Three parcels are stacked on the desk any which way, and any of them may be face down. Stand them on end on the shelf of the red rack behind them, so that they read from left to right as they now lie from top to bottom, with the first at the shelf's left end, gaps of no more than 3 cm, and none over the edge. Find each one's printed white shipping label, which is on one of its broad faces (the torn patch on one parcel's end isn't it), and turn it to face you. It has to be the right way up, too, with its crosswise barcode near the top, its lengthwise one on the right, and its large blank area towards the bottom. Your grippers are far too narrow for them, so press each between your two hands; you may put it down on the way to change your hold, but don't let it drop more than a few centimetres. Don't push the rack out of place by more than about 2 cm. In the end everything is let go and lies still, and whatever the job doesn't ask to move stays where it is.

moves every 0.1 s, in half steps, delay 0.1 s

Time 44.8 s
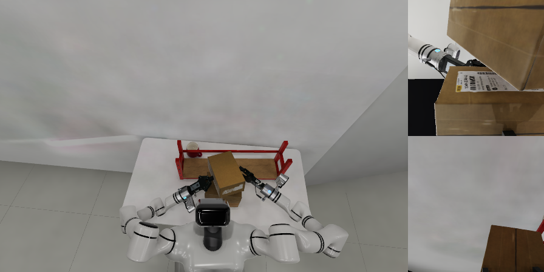C556 R543757367422494562498600507063e622728277 L513757358586464537470522593000e418747302

R466468514485498495500 L492466530488502482500
R466470514485500495500 L492470528486502483500
R466470512483500496500 L492470528485504481500
R465472510483500496500 L492474526485504481500
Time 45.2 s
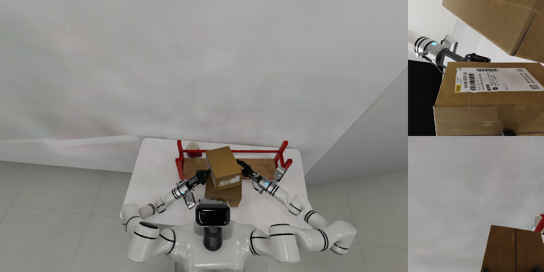C556 R540753374424507565502600492063e625720279 L509753365581459541473536589000e420747304

R463472510483502496500 L493476526486502483500
R463476510481502496500 L493478524484502483500
R461478509481500496500 L493480524482504484500
R461480507483502496500 L495486522482504484500
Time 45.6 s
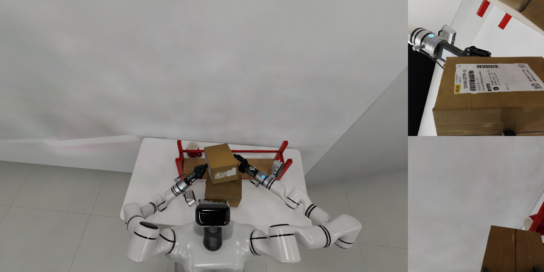C556 R537751379429521567505597475063e627713284 L506750372576455547479551583000e422747305

R459480507481502496500 L493488522484502483500
R456486506477502499500 L493492522482502482500
R455486508479502498500 L493494522480502482500
R453492508475504499500 L493500522476502483500
